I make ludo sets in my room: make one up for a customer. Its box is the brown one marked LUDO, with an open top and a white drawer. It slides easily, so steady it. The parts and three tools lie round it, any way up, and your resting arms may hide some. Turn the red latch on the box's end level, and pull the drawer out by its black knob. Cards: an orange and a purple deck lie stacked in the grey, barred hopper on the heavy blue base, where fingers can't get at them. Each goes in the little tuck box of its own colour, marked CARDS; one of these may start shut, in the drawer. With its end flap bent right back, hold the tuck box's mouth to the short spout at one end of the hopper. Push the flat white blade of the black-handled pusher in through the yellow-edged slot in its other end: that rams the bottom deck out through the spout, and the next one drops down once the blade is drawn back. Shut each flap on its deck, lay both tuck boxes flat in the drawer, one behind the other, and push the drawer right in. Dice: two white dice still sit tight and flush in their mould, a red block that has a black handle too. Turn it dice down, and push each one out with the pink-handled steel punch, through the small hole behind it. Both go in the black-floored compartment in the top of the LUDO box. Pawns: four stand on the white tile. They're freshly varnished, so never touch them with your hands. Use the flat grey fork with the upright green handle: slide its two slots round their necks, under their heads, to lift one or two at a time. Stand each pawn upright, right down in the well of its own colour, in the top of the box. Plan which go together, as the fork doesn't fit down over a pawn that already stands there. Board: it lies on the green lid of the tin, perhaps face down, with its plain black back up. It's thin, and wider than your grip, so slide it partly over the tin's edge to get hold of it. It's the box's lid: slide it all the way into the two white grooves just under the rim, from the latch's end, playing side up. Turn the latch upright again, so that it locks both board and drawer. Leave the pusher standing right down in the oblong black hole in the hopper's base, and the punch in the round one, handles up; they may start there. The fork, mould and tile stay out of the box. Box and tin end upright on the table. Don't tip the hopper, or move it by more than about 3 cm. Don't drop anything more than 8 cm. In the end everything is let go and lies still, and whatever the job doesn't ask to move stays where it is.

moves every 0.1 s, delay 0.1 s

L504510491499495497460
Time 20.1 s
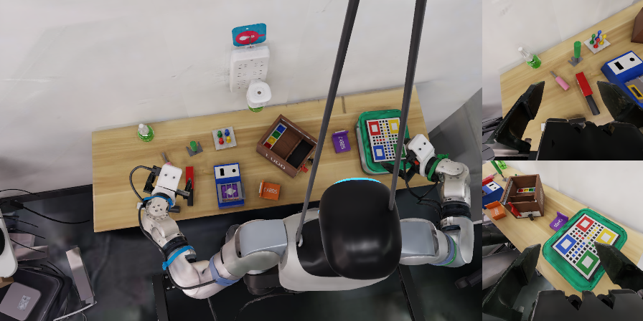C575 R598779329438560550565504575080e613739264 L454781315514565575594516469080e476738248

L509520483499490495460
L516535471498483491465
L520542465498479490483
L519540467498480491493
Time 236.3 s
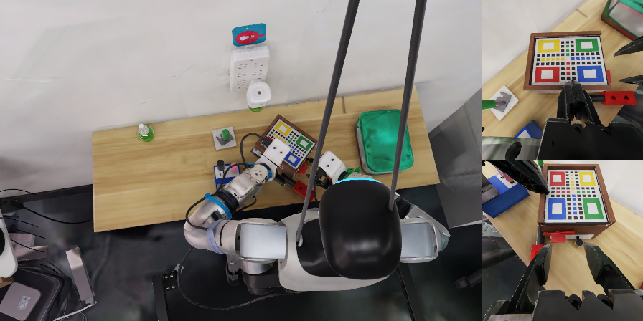C575 R548794322440566546560500580045e604746272 L525789329546569556577500437000e477741275

R498496503 L498505495
R498495503 L498505495
R498496503 L498505495
R499497502 L498505496
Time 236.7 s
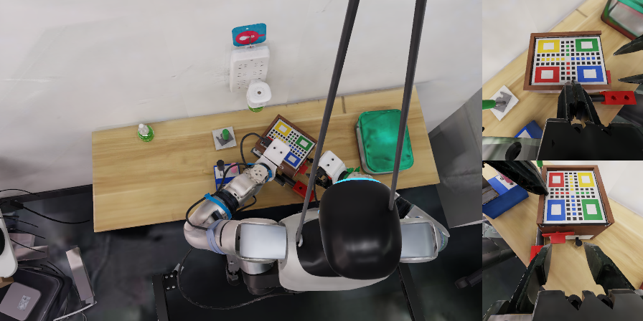C575 R548794322440566546561500579045e604746272 L525789329546569556577500437000e477741275

R499498501 L498504496
L498505495
L498505495
L498505496
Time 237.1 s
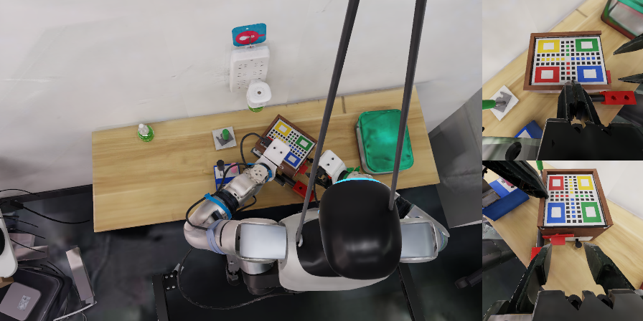C575 R547793323440565546561500579045e604746272 L525789329546569556577500437000e477741275

L498505496
R498502502 L498505495
R496504503 L498505495
R495506503500499500500 L498505495
R497506501 L498505496
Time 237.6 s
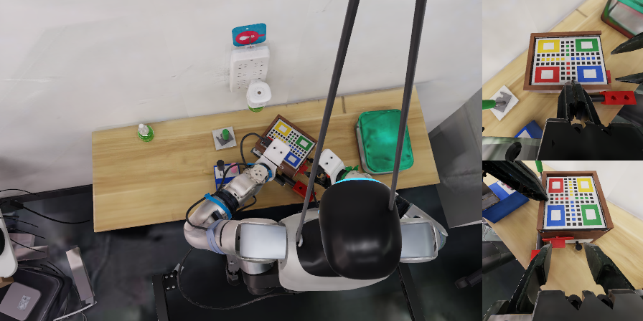C575 R546793324439564547561501579045e603746272 L525789329546569556577500437000e477741275

R498507500 L498505496
R498508500 L498505495
R498507501 L498505495
R499508500 L498505495
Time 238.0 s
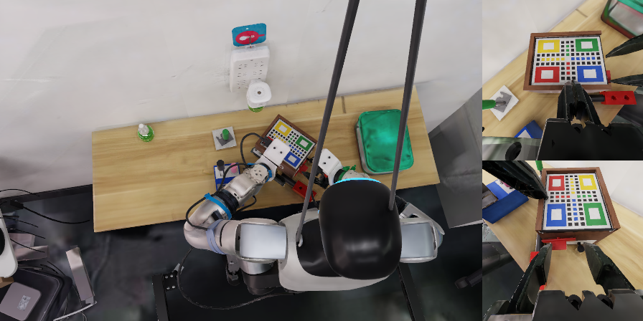C575 R545795324439564546561502579045e602747273 L525789329546569556577500437000e477741275

R500508500 L498504496
R500507499 L498504496
R501507500 L498505495
R501508499 L498505495
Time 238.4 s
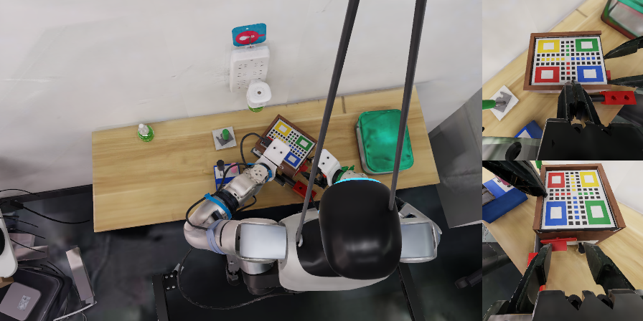C575 R544797324438564546561502579045e601748273 L525789329546569556577500437000e477741275

R502509500 L498505495
R503508501 L498505496
R504507502 L498505496
R505506503 L498505495
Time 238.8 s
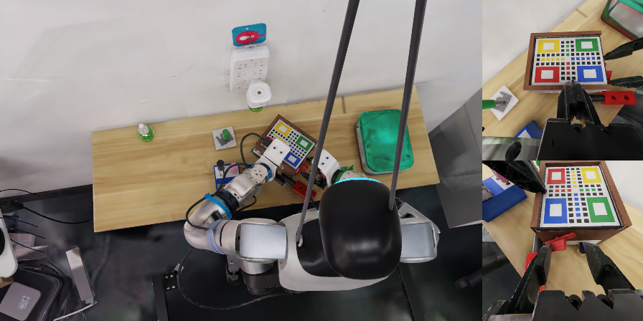C575 R544798325438563546561502580046e600748274 L525789329546569556577500437000e477741275

R503504500 L498505495
R501502497 L498505495
R500501496 L498505496
R498501494 L498505496
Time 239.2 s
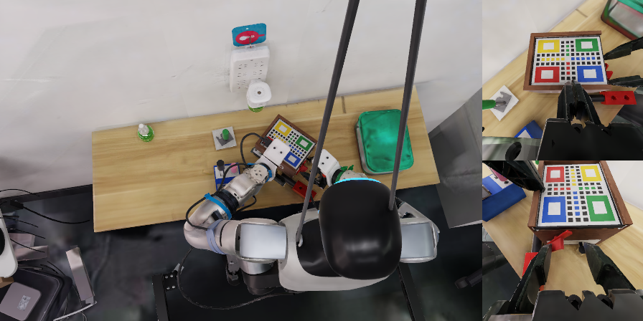C575 R544799325438564546561502579046e600748274 L525789329546569556577500437000e477741275

R497501493 L498505495
R496500493 L498505495
R496500492 L498505495
R495500492 L498505496
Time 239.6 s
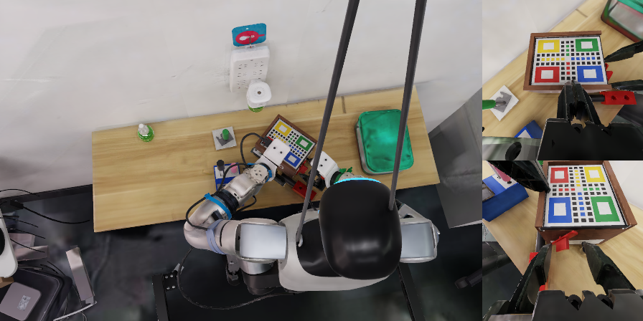C575 R543798323438564546561502579046e600748273 L525789329546569556577500437000e477741275

R496501492 L498504496
R498501495 L498505495
R499501496 L498505495
R500502498 L498505496
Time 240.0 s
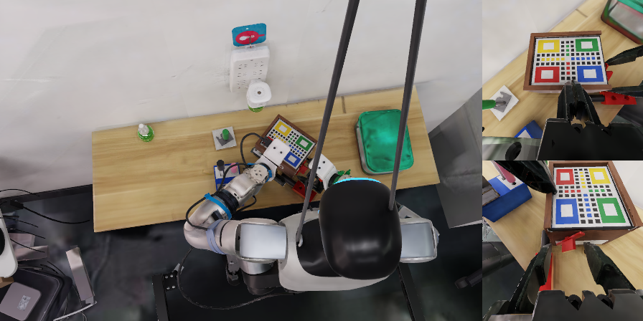C575 R542798322438564546561502579046e600748272 L525789329546569556577500437000e477741275

R500502498 L498505496
R500502498 L498505495
R501503498 L498505495
R500502498 L498505495
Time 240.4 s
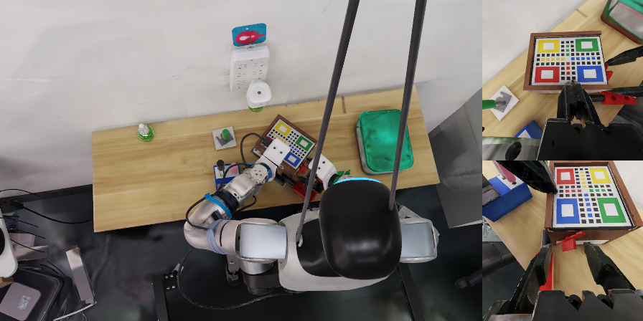C575 R542798321439564546560501580046e600748272 L525789329546569556577500437000e477741275

L498505496
L498505496
L498505495
L498505495
R500500500499499500460 L498505495
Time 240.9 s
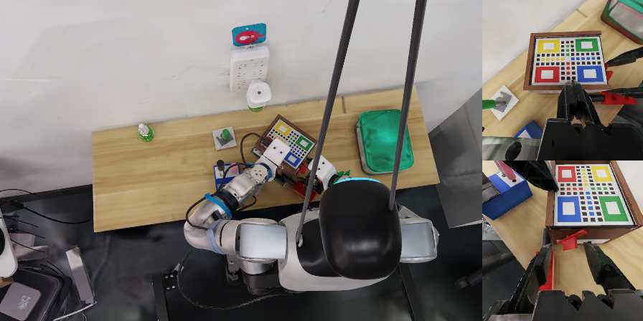C575 R542798321439565546560501580046e600748272 L525789329546569556577500437000e477741275

R500500500499499500460 L498505496
R500500500499500500468 L498504496
R499501497499499501487 L498505495
R500500498499500500494 L498505495
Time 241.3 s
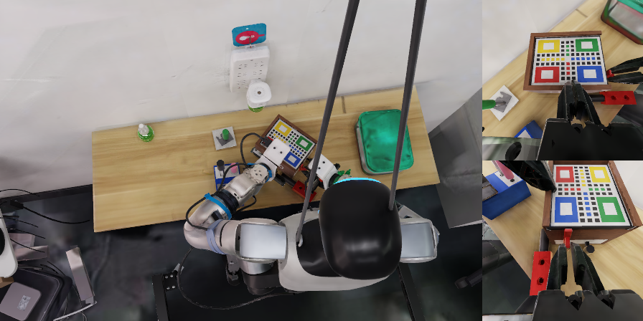C575 R542798322439565546560500580006e600748272 L525789329546569556577500437000e477741275

R500500499499500500494 L498505496
R499500499499500500494 L498505496
L498505495
L498505496
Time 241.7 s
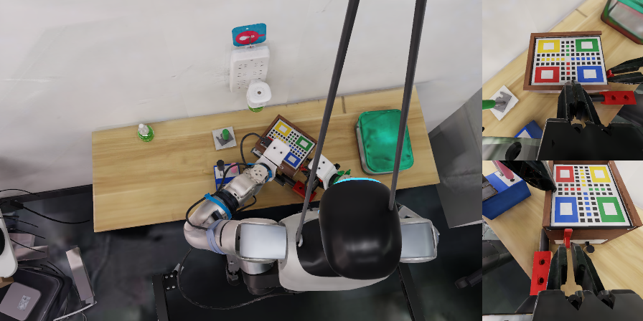C575 R542798322439565546560500580006e600748272 L525789329546569556577500437000e477741275

L498505496
L498505496
L498505496
L498504495
L498505495
L498505496
R500500499500500501528 L498504496
R500500499500499501528 L498505495
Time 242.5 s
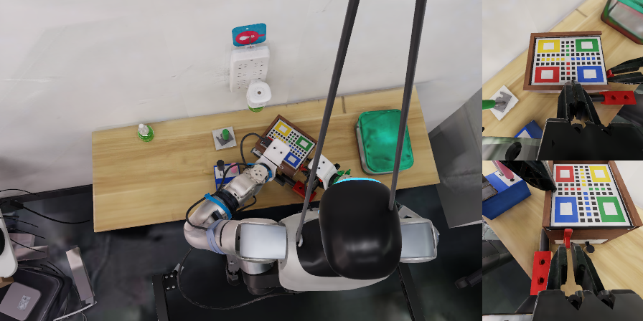C575 R542798321439565545560501580013e600748272 L525789329546569556577500437000e477741275

R501500502501500500521 L498505495
R501499504 L498505496
R501499504 L498505496
R501499503 L498505496
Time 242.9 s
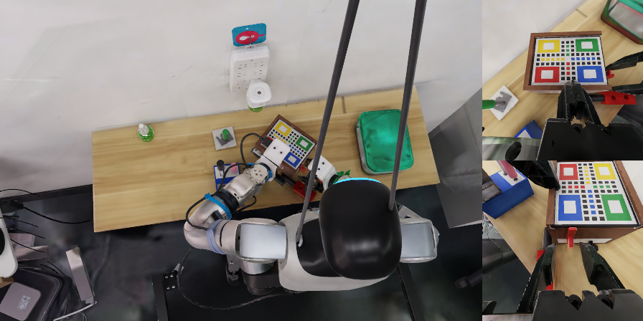C575 R542798321438565544559502580033e600748272 L525789329546569556577500437000e477741275

R501499502 L498505496
L498505496
L498505496
R507492495 L497496495
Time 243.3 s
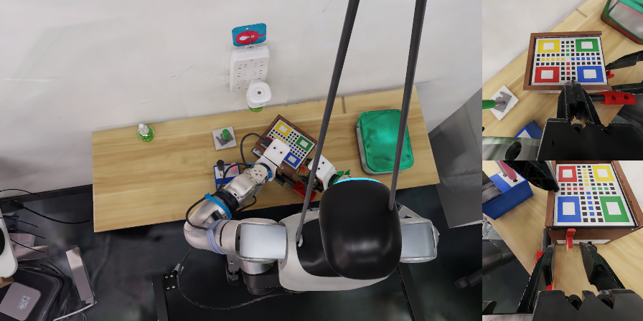C575 R542798321438565545560502580033e601748272 L525789329546569556577500437000e476740275

R514485491 L495487495497499501500
R516471488 L493476492497499500500
R514461489 L492466493
R509453490 L496454497503499496500
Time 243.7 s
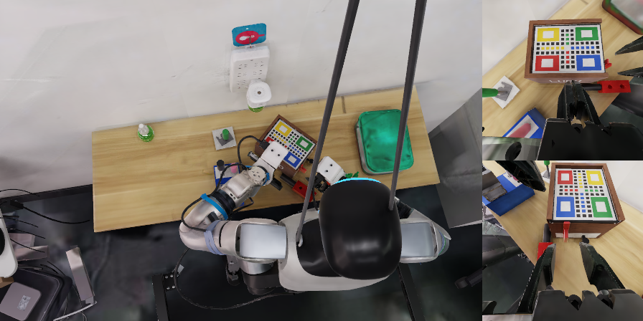C575 R547792318439565545559500580033e605745270 L521787325543575551577499437000e474738274

R507453491 L496452495504499496500
R504470494 L498466499504499497500
R501486496 L503478504504500497500
R501498498 L504487508504500497500
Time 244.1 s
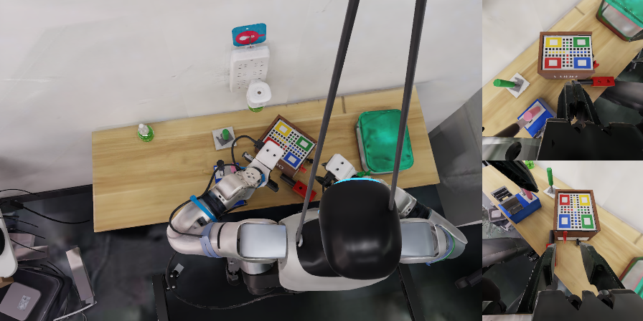C575 R549779316438564545559500581033e611741268 L518777321543575551578497437000e469732272

R502500499 L503489508504499498500
R502501500 L503490508505499498500
R502501499 L503490508505499498500
L503492507504500498500
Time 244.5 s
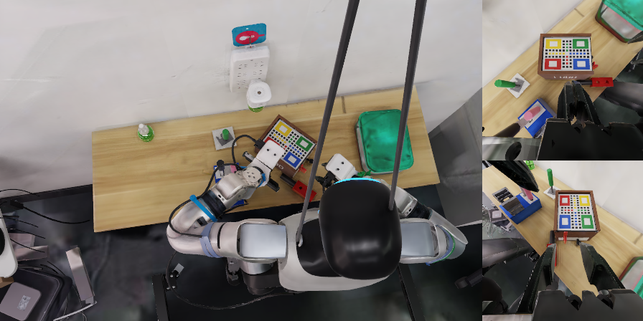C575 R549779316438564545559501581033e611741268 L519776322543574551578498437000e469732272

L502495505
L501497503
hold
hold
